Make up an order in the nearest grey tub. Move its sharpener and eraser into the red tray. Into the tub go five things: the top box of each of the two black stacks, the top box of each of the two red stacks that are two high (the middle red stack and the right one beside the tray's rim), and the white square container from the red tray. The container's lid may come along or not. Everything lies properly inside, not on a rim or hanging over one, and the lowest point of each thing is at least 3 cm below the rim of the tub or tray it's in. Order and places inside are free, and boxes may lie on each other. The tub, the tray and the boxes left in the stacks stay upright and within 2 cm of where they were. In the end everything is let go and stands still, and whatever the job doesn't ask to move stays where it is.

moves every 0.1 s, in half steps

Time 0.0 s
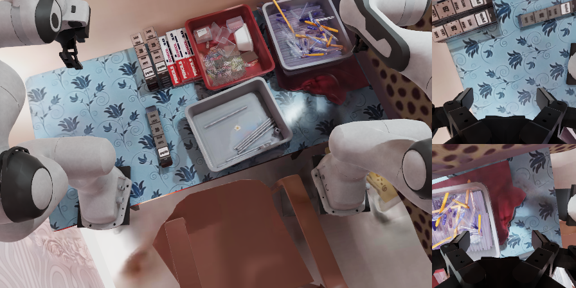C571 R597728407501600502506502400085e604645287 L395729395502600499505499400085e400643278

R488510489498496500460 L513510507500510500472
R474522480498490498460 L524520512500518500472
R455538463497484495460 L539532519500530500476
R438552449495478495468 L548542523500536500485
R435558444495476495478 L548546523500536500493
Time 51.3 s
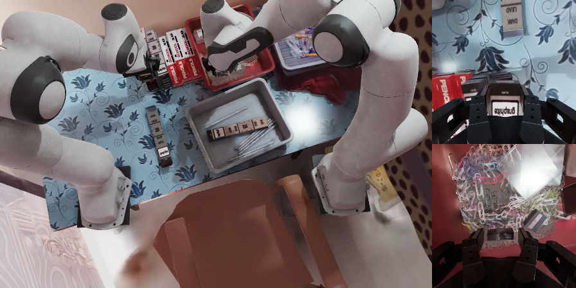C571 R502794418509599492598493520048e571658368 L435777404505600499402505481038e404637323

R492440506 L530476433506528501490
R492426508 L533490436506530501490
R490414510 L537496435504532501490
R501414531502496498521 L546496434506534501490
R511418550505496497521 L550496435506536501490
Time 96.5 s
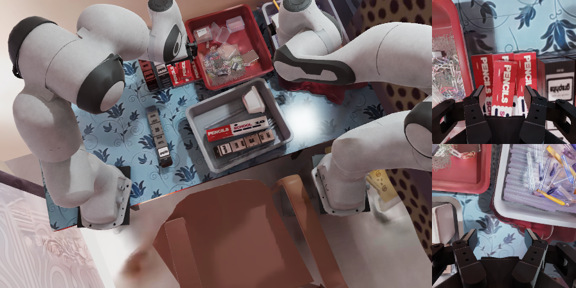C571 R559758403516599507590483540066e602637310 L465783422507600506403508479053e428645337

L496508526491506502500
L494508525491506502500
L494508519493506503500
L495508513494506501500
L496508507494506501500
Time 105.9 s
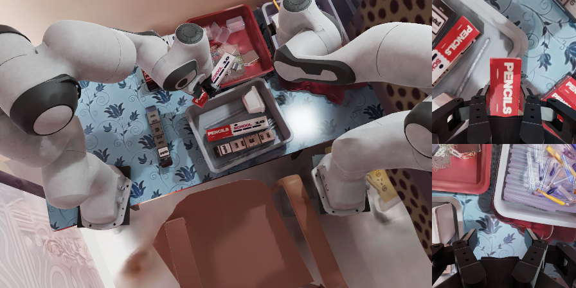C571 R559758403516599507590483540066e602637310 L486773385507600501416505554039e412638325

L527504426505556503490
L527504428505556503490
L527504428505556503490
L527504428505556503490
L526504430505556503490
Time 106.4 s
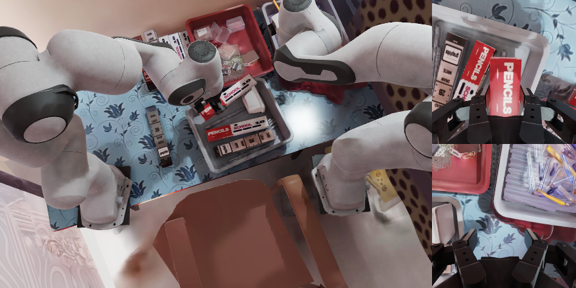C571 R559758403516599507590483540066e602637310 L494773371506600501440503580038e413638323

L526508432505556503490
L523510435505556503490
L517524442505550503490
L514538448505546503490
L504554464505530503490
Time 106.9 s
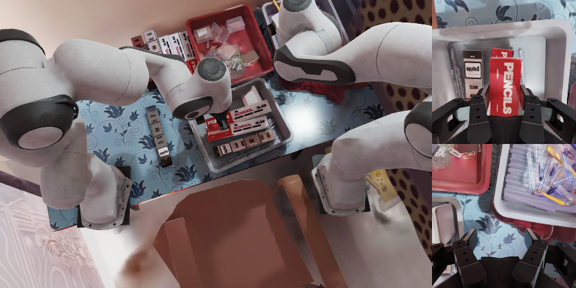C571 R559758403516599507590483540066e602637310 L499774360507600501469501595038e415638321

L497562479505516503490
L492564488503506505490
L492558492
L494548492
L495542495
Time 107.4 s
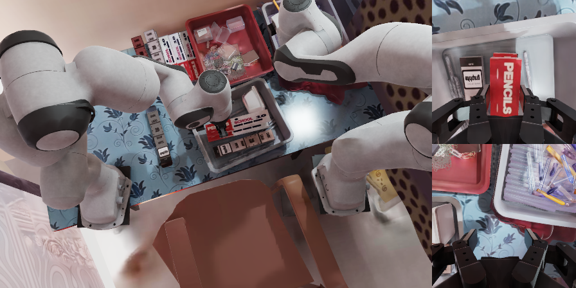C571 R559758403516599507590483540066e602637310 L499782358506600502473500596038e421639321

L495536495
L495534497
L495534497
L495534497
L495528497
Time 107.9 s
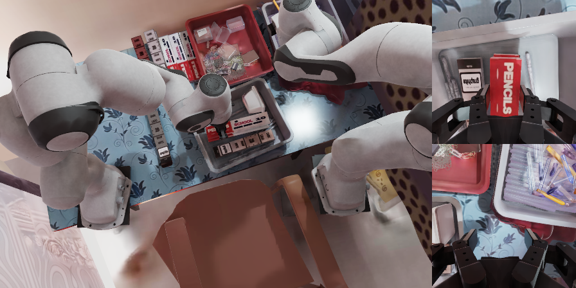C571 R559758403516599507590483540066e602637310 L499786357506600502473500596038e425641321

L494524499
L496518499
L496514501
L496514501
L496512501
L496512501
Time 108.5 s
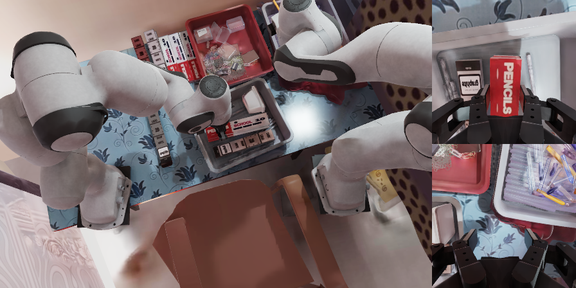C571 R559758403516599507590483540066e602637310 L499788357505600502473500596038e426641321

L498510500
L500506500
hold
hold
hold
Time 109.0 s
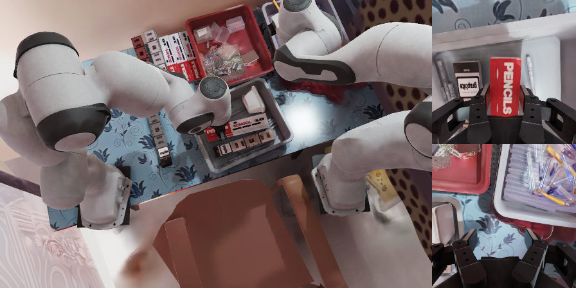C571 R559758403516599507590483540066e602637310 L498789357505600502473499596038e427642321

L502498498500500500515
L500498498500500500515
L500498498500500500515
L500498500500500500509
hold
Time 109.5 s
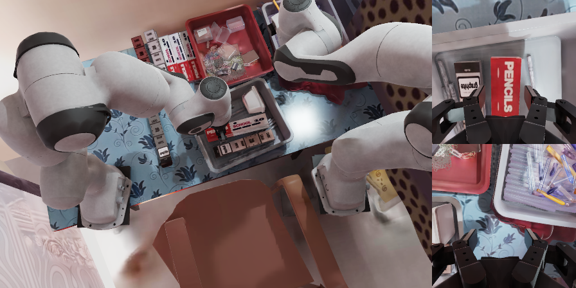C571 R559758403516599507590483540066e602637310 L498789357505600502473499596053e427641321

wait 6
L498478498
L498460498
L490420498
L482386500
L456386513
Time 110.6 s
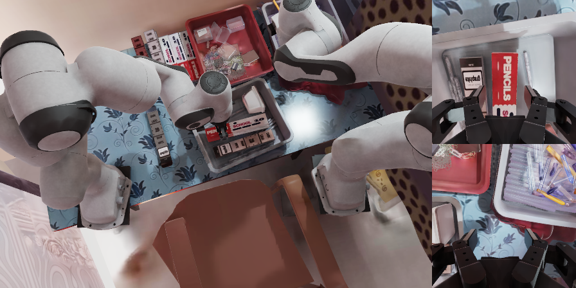C571 R559758403516599507590483540066e602637310 L499780358505600502474499597053e419639321

L433400526
L414422536
L397446538
L391460537
L389466536
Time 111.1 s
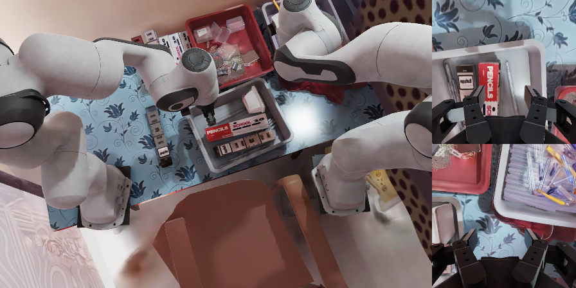C571 R559758403516599507590483540066e602637310 L488767365506600502472500596053e401636320

L415476524
L421476523
L428478520
L427480522
L431482523e426510491
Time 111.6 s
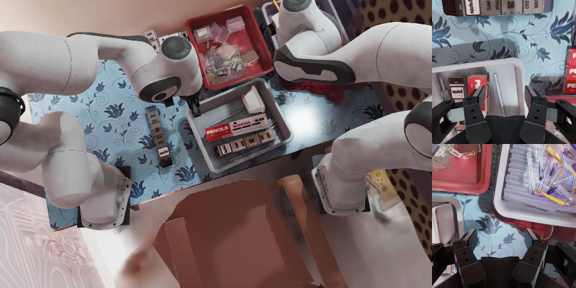C571 R559758403516599507590483540066e602637310 L477764370506600501472500596053e390636318

L438484521e430510494
L453486510
L463488502
L467490499
L467492501
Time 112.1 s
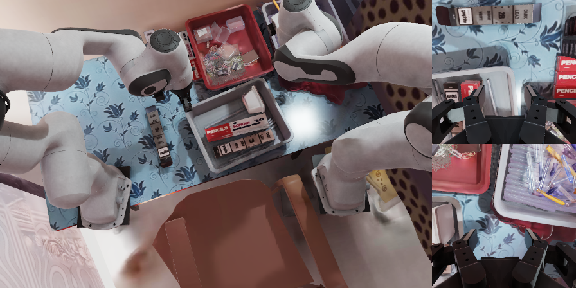C571 R559758403516599507590483540066e602637310 L471762373506600501472500596053e383637318

L467492503
L464492504e453510500
L462492506e451512501
L466492505
L476494499
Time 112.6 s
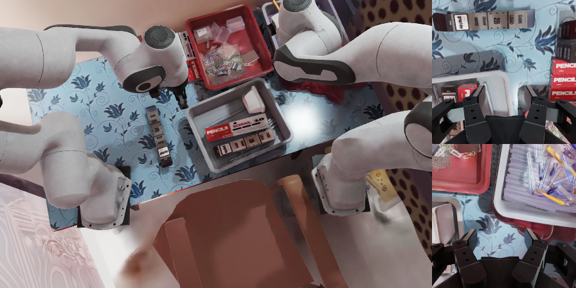C571 R559758403516599507590483540066e602637310 L468761375506600501472500596053e379638318

L481496494
L485498493
L485498493
L485498495
L487498495
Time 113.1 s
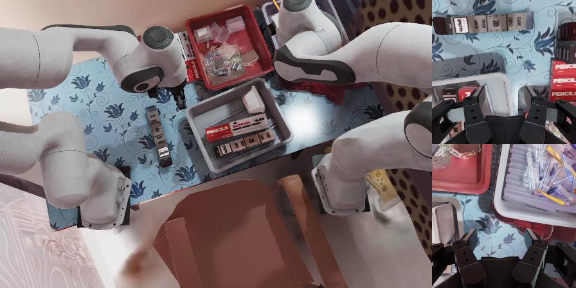C571 R559758403516599507590483540066e602637310 L467761375505600502474500597053e378639318

L490498498
L494498499
hold
hold
hold
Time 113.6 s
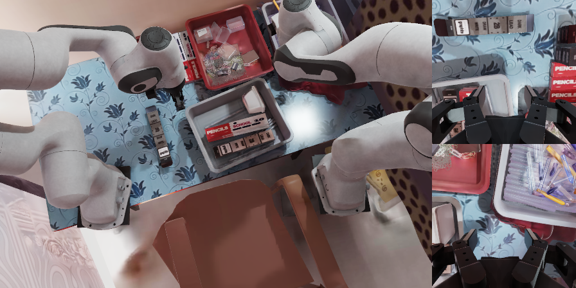C571 R559758403516599507590483540066e602637310 L466760374505600502473499596053e375639318

hold
hold
hold
hold
hold
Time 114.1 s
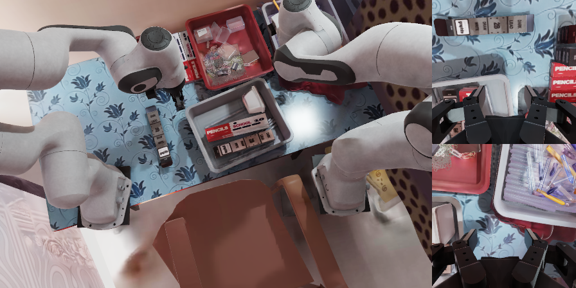C571 R559758403516599507590483540066e602637310 L466760374505600502473499596053e375639318

hold
hold
hold
hold
hold
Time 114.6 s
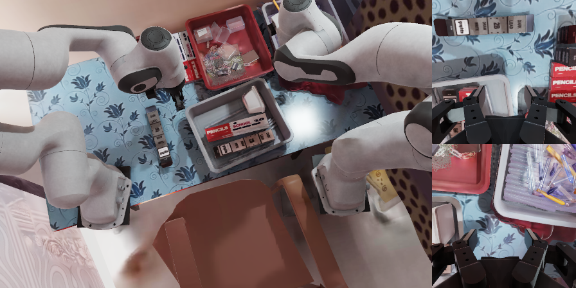C571 R559758403516599507590483540066e602637310 L466760374505600502473499596053e375639318

hold
hold
hold
hold
hold
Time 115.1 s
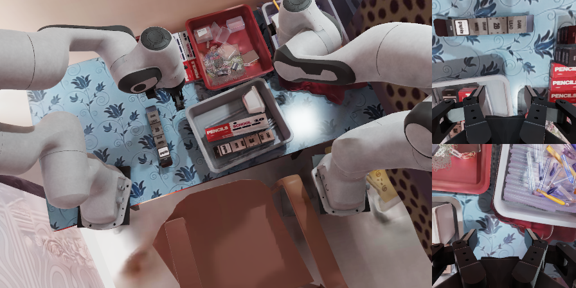C571 R559758403516599507590483540066e602637310 L465760374505600502473499596053e376639318

done
